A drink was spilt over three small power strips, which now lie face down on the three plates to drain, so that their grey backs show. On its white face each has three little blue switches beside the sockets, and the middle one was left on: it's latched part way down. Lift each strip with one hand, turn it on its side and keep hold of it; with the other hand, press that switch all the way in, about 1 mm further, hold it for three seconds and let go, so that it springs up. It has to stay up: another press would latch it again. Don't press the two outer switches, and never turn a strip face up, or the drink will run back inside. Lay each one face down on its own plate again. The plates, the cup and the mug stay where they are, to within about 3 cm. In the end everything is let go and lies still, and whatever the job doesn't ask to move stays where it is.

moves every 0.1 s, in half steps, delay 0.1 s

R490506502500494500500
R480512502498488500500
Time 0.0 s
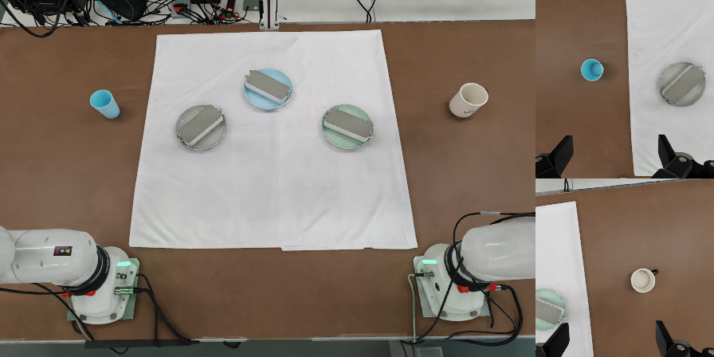C569 R651633424503599512600498491089e635595302 L376643404499600499600501497089e371591288

R456528505498476500500
R434540509496466498500
R436538511498468500500
R428542513498466500500
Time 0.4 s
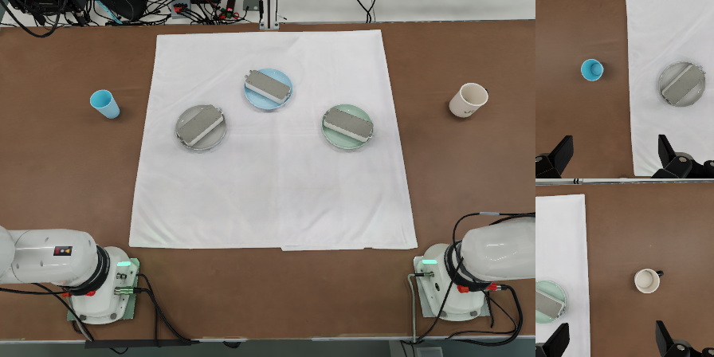C569 R645637424503599511600497502089e635595302 L376643404499600499600501497089e371591288

R428544513498466500500
R422548513498464500500
R438538509500472500500
R436538509500472500500
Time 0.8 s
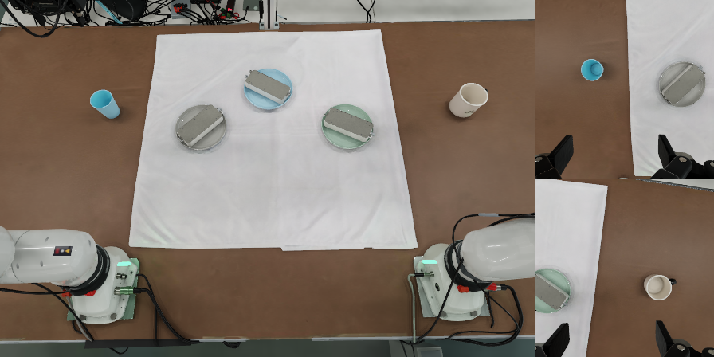C569 R634643425502600509598497518089e633595303 L376643404499600499600501497089e371591288

R434540509500470500500
R426544511498466500500
R440536511500472500500
R436538513498470500500
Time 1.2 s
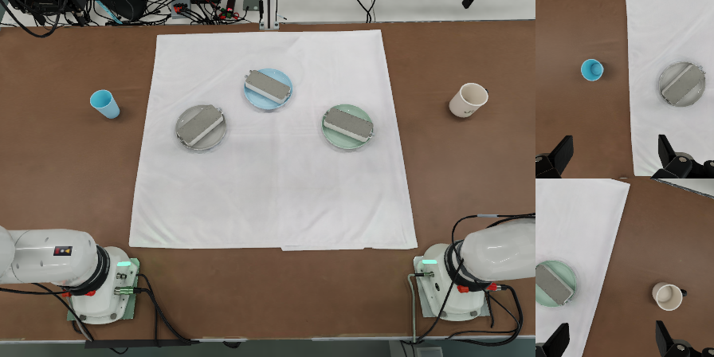C569 R625650426501600508595497532089e632595304 L376643404499600499600501497089e371591288

R434540513498468500500
R426546513498466500500
R440536513500472500500
R436538513500472500500
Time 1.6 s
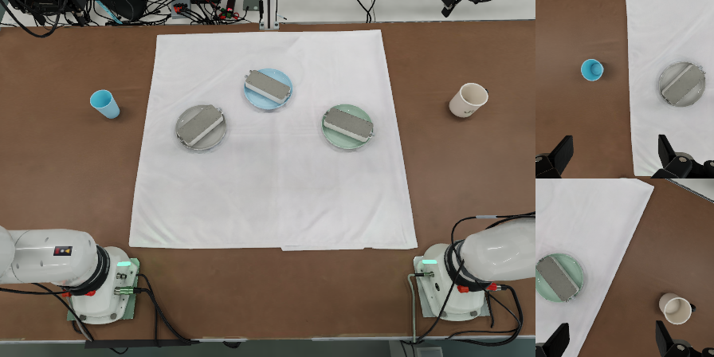C569 R615656428500600506589497546089e630596306 L376643404499600499600501497089e371591288

R434540513500470500500
R426544513498466500500
R440534511498472500500
R436538513498472500500
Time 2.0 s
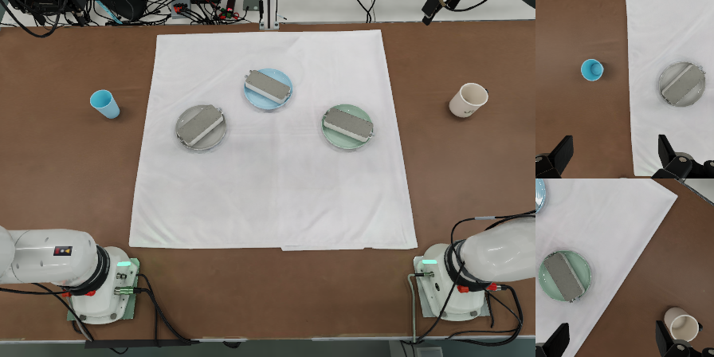C569 R605662429500600505582498558089e628597309 L376643404499600499600501497089e371591288

R434538515500470500500
R426542519500466500500
R440532517500472500500
R438534517500470500500
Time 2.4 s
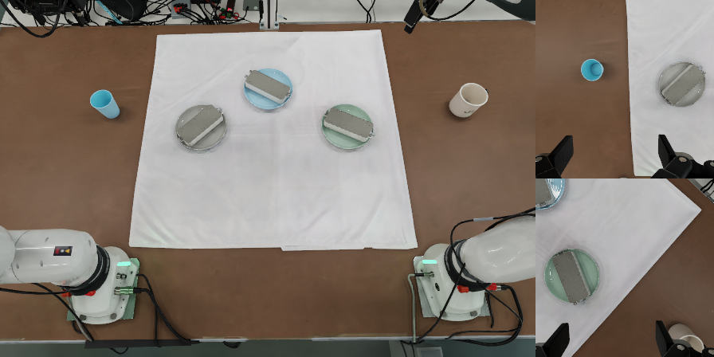C569 R593670429499600503571499570089e625599313 L376643404499600499600501497089e371591288

R434534519498468498500
R426538523498466498500
R440528523500474498500
R436532527500476498500
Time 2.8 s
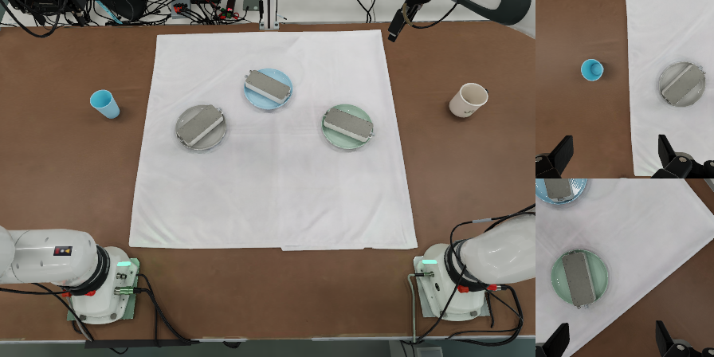C569 R585675429499600500562501579089e623601316 L376643404499600499600501497089e371591288

R436534529502476498500
R428538529502476496500
R444528527502480496500
R440530527502486496500
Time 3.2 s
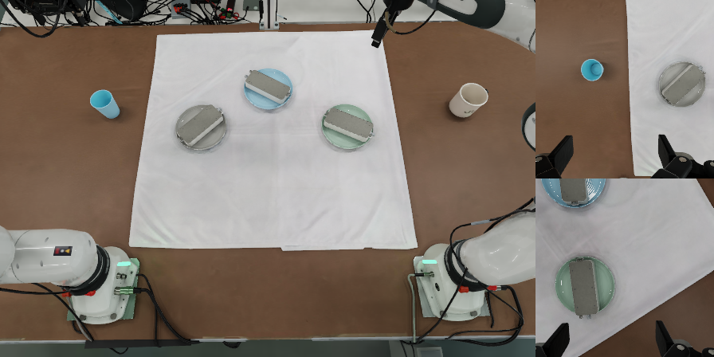C569 R575682430498600499553502585089e620604320 L376643404499600499600501497089e371591288

R436532529504488496500
R428538531504490498500
R442528529504494498500
R438532529
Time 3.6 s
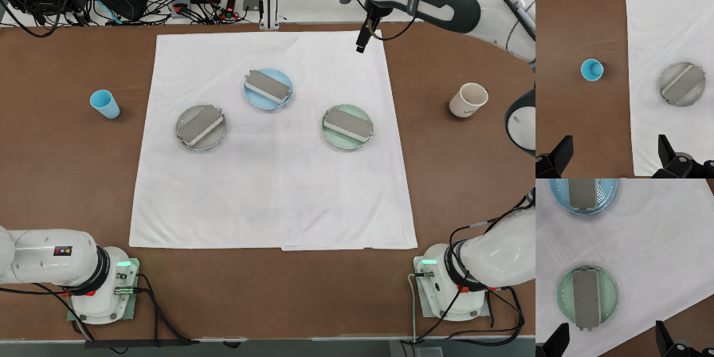C569 R565688432498600499548502588089e616608325 L376643404499600499600501497089e371591288

R434534529
R424538531
R438530527
R434532529
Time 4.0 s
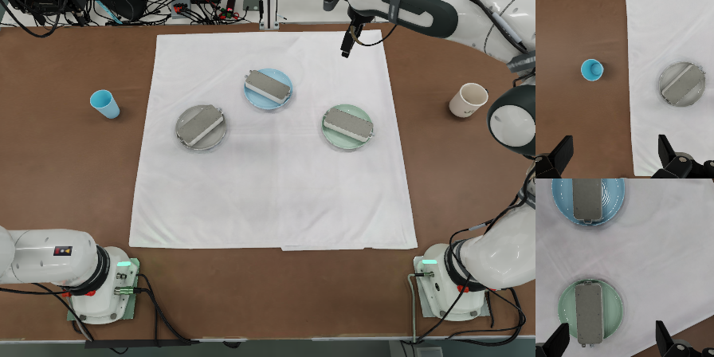C569 R555694433498600498547502588089e612612329 L376643404499600499600501497089e371591288

R430534531
R422538531
R436530529
R432534529
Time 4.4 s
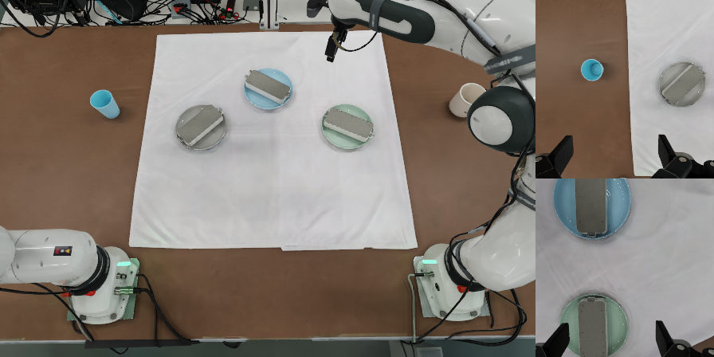C569 R544701434499600498547502588089e607618334 L376643404499600499600501497089e371591288

R430536531
R422538531
R438530527
R434532527
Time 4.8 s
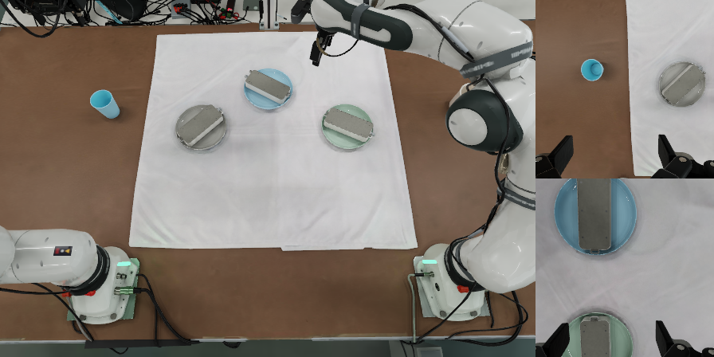C569 R536706436498600499547502588089e602625337 L376643404499600499600501497089e371591288

R432534525
R424538527
R438528525
R434534527
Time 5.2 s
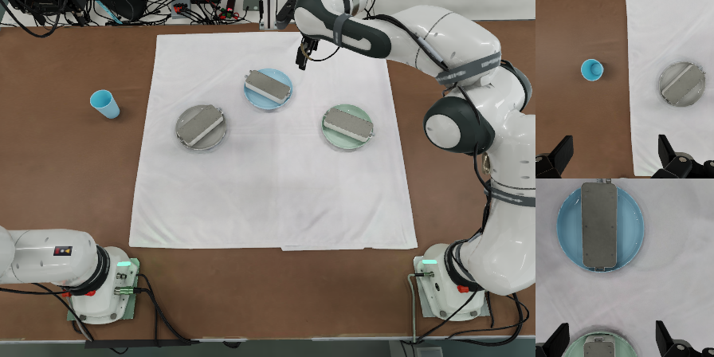C569 R526712437499600499547502588089e596635341 L376643404499600499600501497089e371591288

R436534527
R448524527
R442532525510504502500
R460524523512504502500
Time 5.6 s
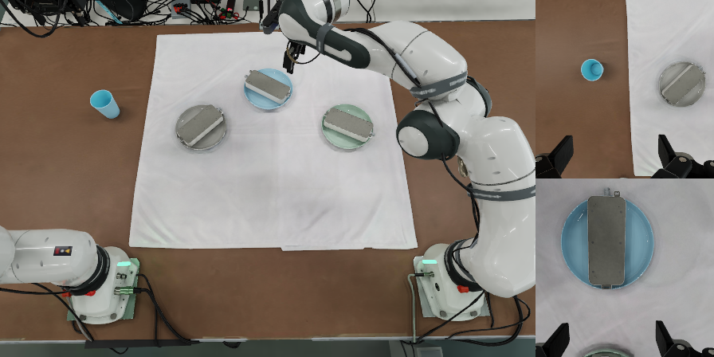C569 R517717438499600498546503589089e589650344 L376643404499600499600501497089e371591288

R478514520510504500500
R496498516508502498500
R504486514506502498500
R506484512506502498500
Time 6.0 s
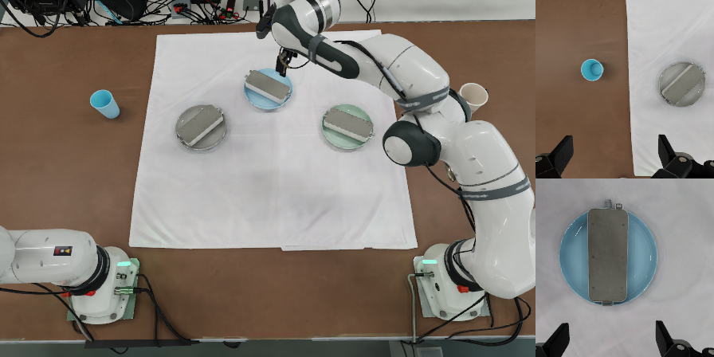C569 R512721439497600500546501589089e585659344 L376643404499600499600501497089e371591288

R506486510
R506492506e496516500
R504496502e496516500
R496500496e496518500
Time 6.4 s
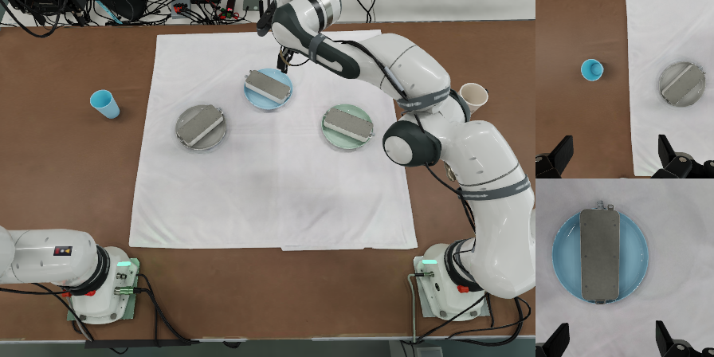C569 R514719441500600504546496588089e585660344 L376643404499600499600501497089e371591288

R492502498496502508500
R496506502496502508500
R494506500496502506500
R488506494
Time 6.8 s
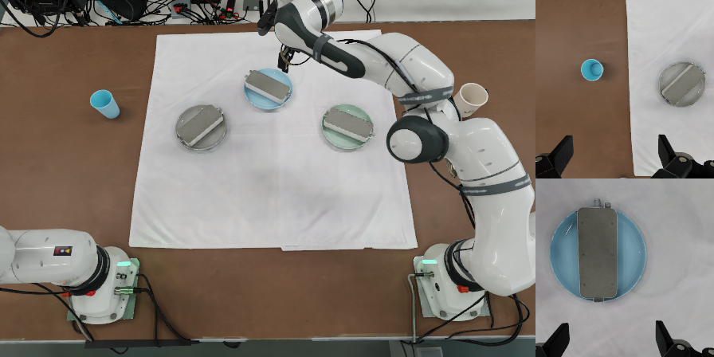C569 R515719442500600504548497588089e585661345 L376643404499600499600501497089e371591288

R486502492
R486500490
R488500492
R494500496
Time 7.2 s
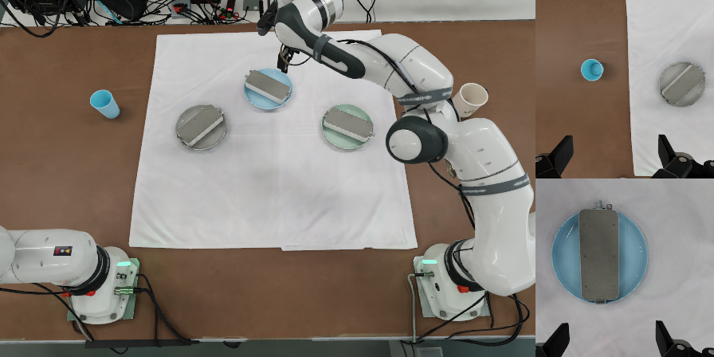C569 R513719441499600503548498588089e585662345 L376643404499600499600501497089e371591288

hold
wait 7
R494502502502498502500e502496500
R484506506504498504500e508486502
R470514512506498508500e516470506
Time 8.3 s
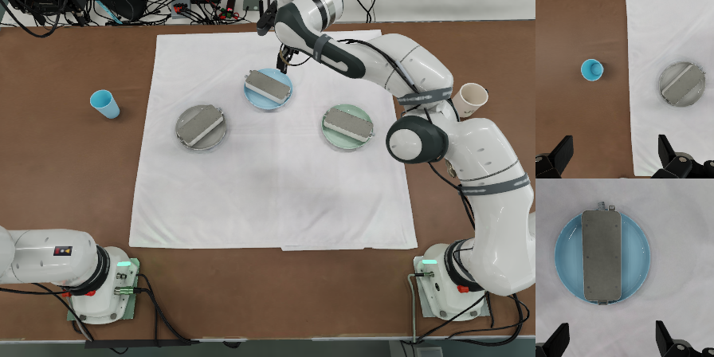C569 R513720441498600503548499588089e585662345 L376643404499600499600501497089e371591288

R456524511510496514500e528452508
R454528511512496514500e542428511
R454526497510496520500e556402513
R468522486508498520500e568386511
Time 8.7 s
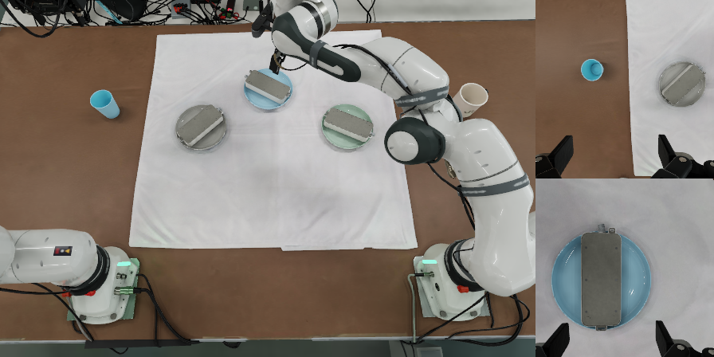C569 R504725444489599508547498588089e586661345 L376643404499600499600501497089e371591288

R486522478508500518500e572376507
R505522466508502516500e572376501
R517524456504504514500e568382495
R529522452500506512500e560396491
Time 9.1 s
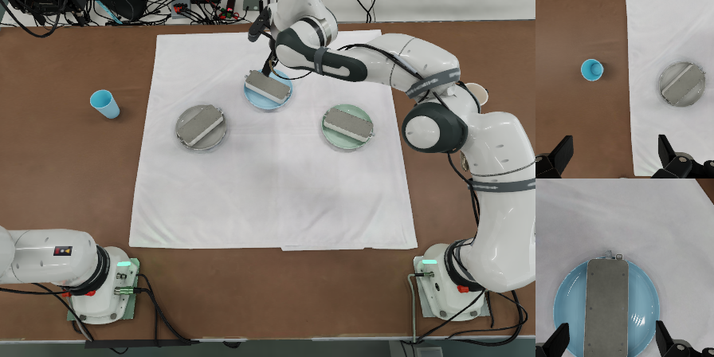C569 R497729445477596515547498588089e592652347 L376643404499600499600501497089e371591288

R537514455496506508500e550414491
R537506465496506504500e538432491
R534498473494506500500
R530496478494506500500
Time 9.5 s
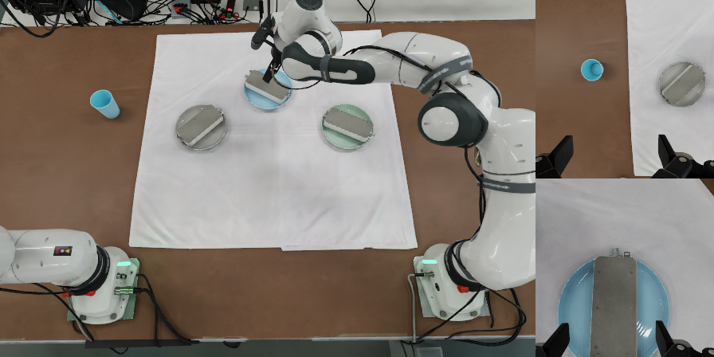C569 R497732442473595517547498588089e597645347 L376643404499600499600501497089e371591288

R526494484494506500500
R526496486496506502500
R526498488496506502500
R526500486
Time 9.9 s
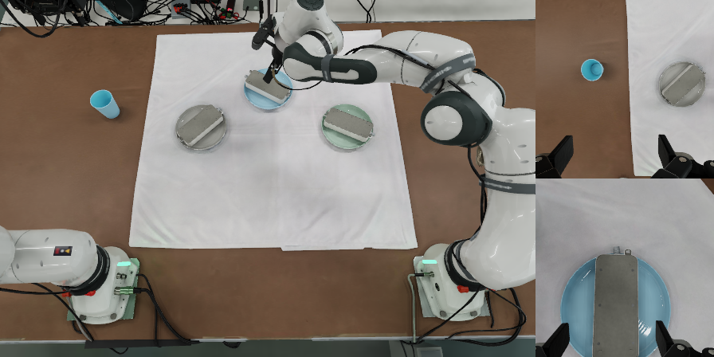C569 R498731441472595517548499588089e598643347 L376643404499600499600501497089e371591288

R522506484
R514512484
R504514488
R496514492
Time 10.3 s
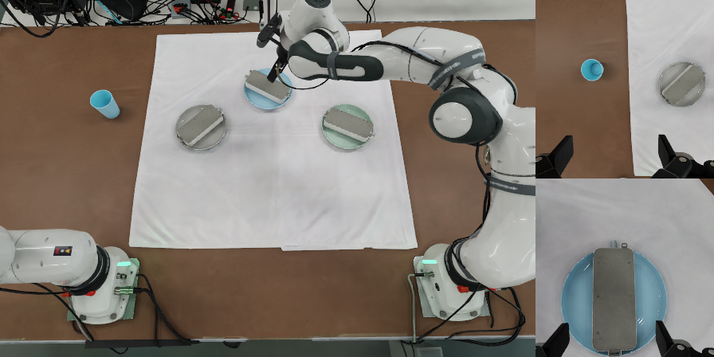C569 R502730440472595516550500587089e600639346 L376643404499600499600501497089e371591288

R494508500
R492502504
R492498506
R492498506
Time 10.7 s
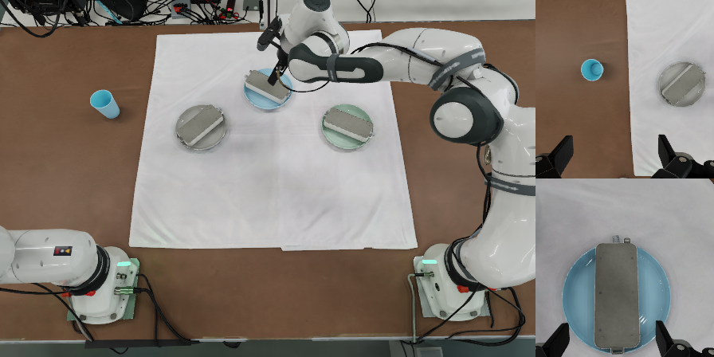C569 R502731439473595515550500587089e600639346 L376643404499600499600501497089e371591288

R494498506
R494498506
R496498506
R496500506
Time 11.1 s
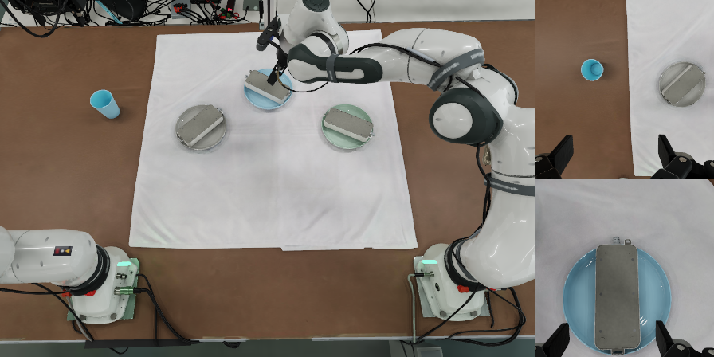C569 R501731439473595516550500587089e600639346 L376643404499600499600501497089e371591288

R498502504
R498504502
R498506500
R498506500
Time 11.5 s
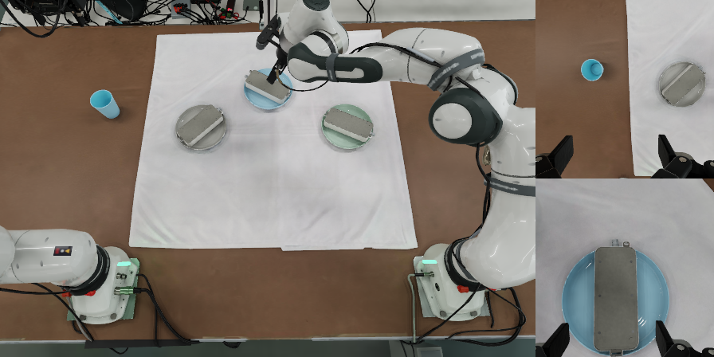C569 R501730440473595516550499587089e600639346 L376643404499600499600501497089e371591288

R498506500
R498506500
hold
hold
hold
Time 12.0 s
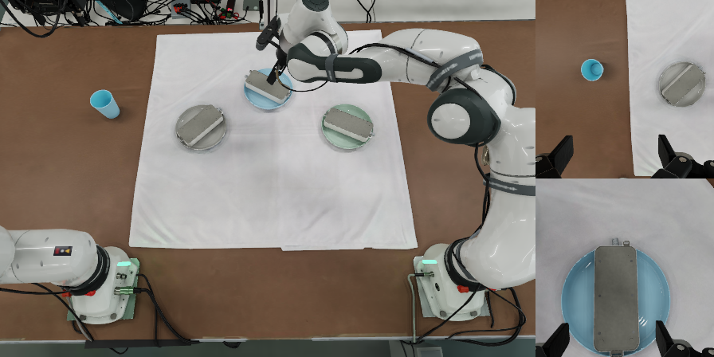C569 R501731440473595516550500587089e599639346 L376643404499600499600501497089e371591288

hold
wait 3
R486498508492498488500
R474498516490498482500
R468498520490498482500
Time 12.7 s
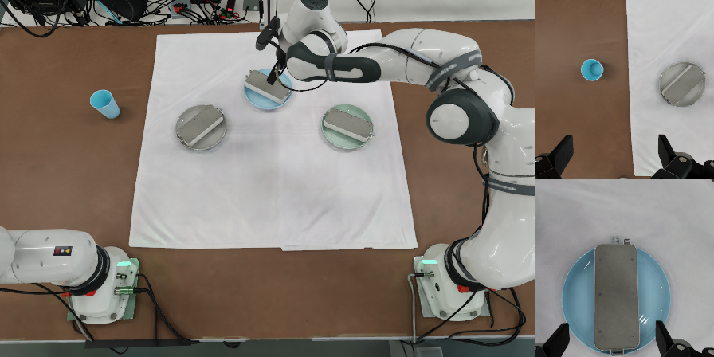C569 R501731439475596513550501587089e598642346 L376643404499600499600501497089e371591288

R462504531494500484500
R470514528500500486500
R482516528502498490500
R490514526506498496500e448616485
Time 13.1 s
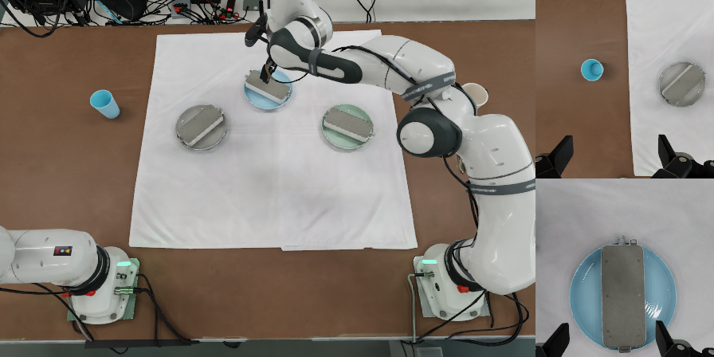C569 R497730439484598507550502586089e588655345 L376643404499600499600501497089e371591288

R498508526506498498500
R506502526508500500500
R512498524506498498500
R510494520506498498500
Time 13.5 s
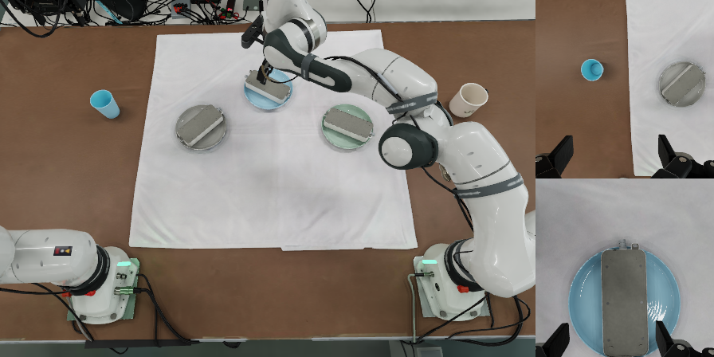C569 R495732440484599507551502586089e583667344 L376643404499600499600501497089e371591288

R506496512504498498500
R502500506
hold
R498504498
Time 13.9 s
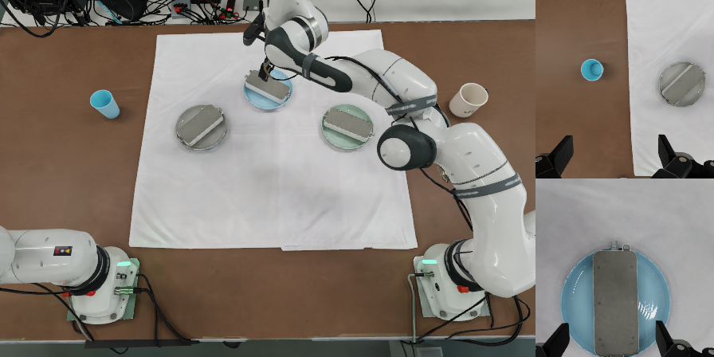C569 R497731442485598509550499587089e582668343 L376643404499600499600501497089e371591288

R498502498
hold
hold
hold
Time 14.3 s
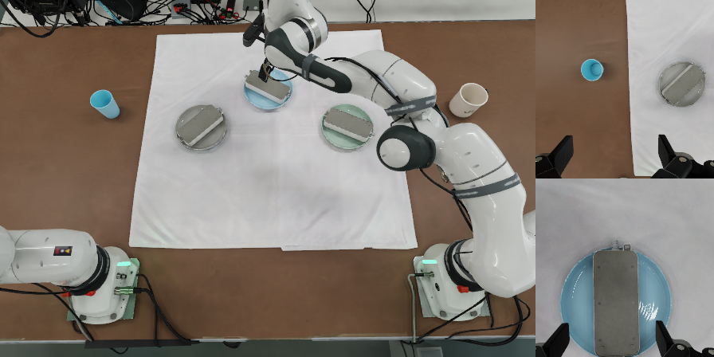C569 R496731442485598509550499587089e582669343 L376643404499600499600501497089e371591288

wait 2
R500502500502500502500
R500504502504500504500
R496516504506500510500
R494530502508500514500
R504544492506500514500
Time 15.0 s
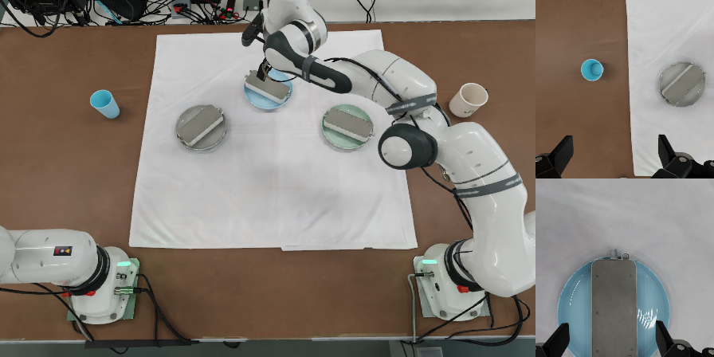C569 R493733445481597513549498587089e584667344 L376643404499600499600501497089e371591288

R512552484502500512500
R516554478500502508500
R516556476
R516546478
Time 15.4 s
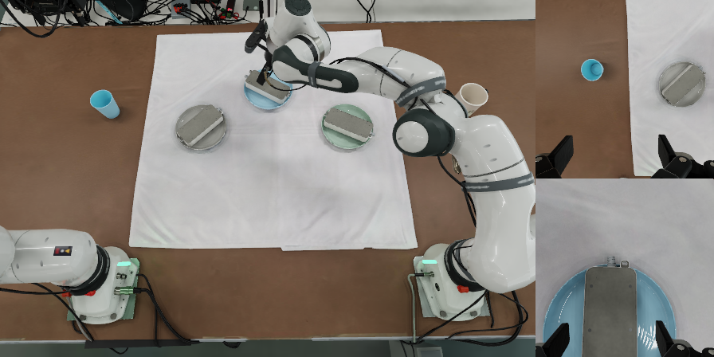C569 R492741446473595516548499588089e590661348 L376643404499600499600501497089e371591288

R514532482
R514522488
R514518492
R516520496500506500500
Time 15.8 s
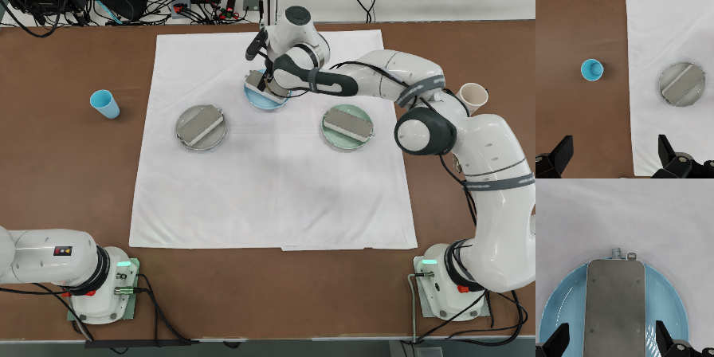C569 R492746444473595515547499588089e591661348 L376643404499600499600501497089e371591288

R516524498500506500500
R516526498500506500500
R516528500498506500500
R516528500500508500500
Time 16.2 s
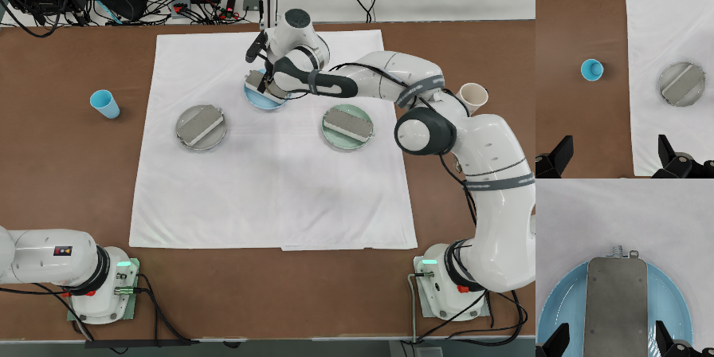C569 R492748443473595515547499588089e591661348 L376643404499600499600501497089e371591288

R516528502500508502500
R516528502500506502500
R516528498500506500500
R518528496498506500500
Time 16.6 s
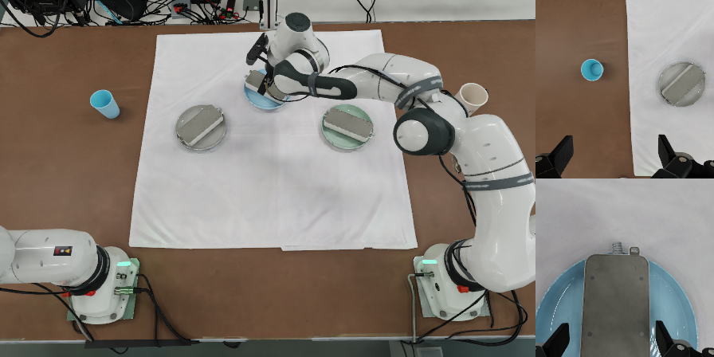C569 R492752443473595515547499588089e591663349 L376643404499600499600501497089e371591288

R518526496500506500500
R518520498500506500500
R518516498500506500500
R518512498498506500500
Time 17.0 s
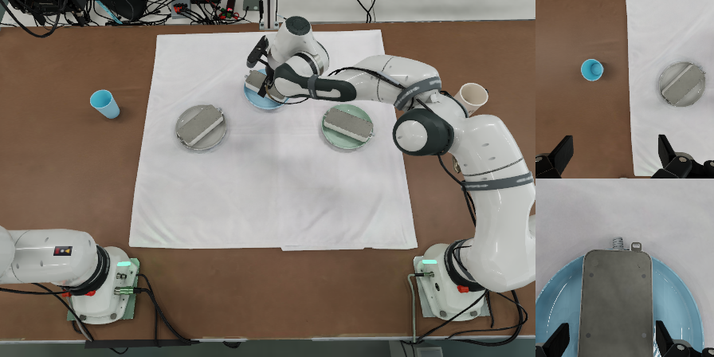C569 R492754443473595515547499588089e591663349 L376643404499600499600501497089e371591288

R518508500498506500500
R516508500498506500500
R516508498500506500500
R514508498
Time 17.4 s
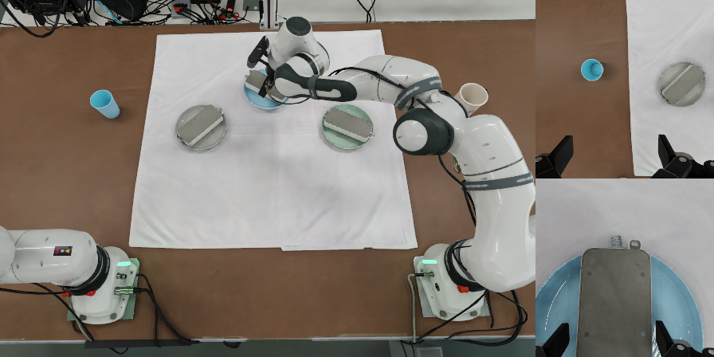C569 R493754443473595515548499588089e591663349 L376643404499600499600501497089e371591288

R512506496
R510500494
R506492494
R504488496
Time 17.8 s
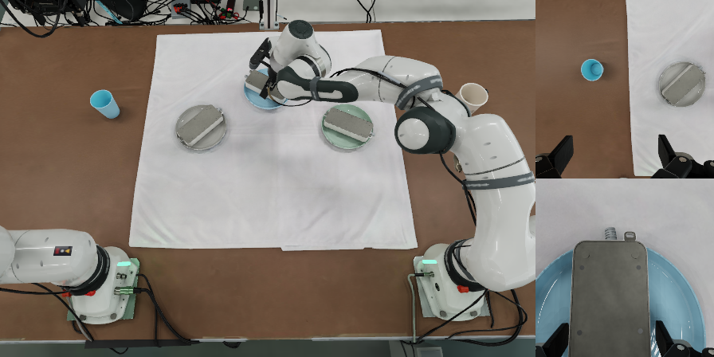C569 R494756443472595516549500587089e592663350 L376643404499600499600501497089e371591288

R502488498
R502494500
hold
R502504500
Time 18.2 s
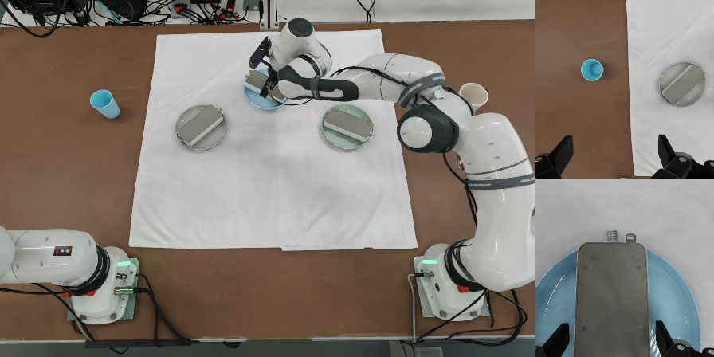C569 R494754443473595516549499587089e593661349 L376643404499600499600501497089e371591288

R500506500
R498504500
hold
hold
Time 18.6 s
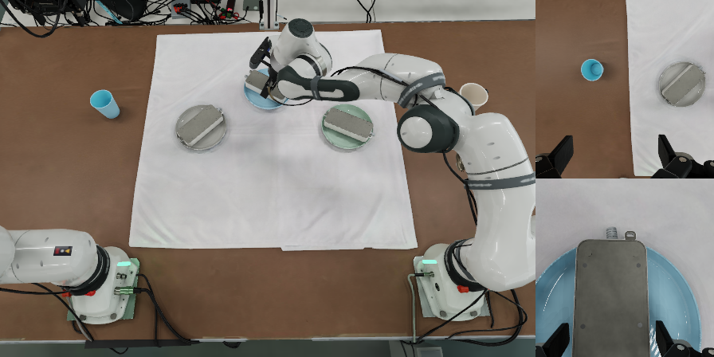C569 R495755443474595516549499587089e593661349 L376643404499600499600501497089e371591288

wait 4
R498502500498500500460 L510506502500500494460
R496500500498500500460 L520512502500500490460
R496500502498500502460 L546526507500500476460
R494498502500500502460 L568540511501498464460
